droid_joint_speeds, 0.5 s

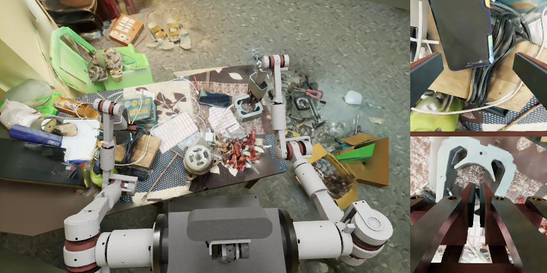R joints 154 -100 -86 -52 -9 116 61, 617 -204 110, 0 0 -100, -85 -53 0, 5. L joints -115 -85 102 -113 -11 135 -19, 477 415 110, 2 2 -100, 3 -100 -2, 78. Camera 41 36 1239, 34 0 -94, -4 -100 -1

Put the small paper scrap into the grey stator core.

[-0.15, 0.00, 0.00, 0.09, 0.00, -0.25, 0.01, 0.96, 0.00, 0.00, 0.00, 0.00, 0.00, 0.00, 0.00, 0.00]
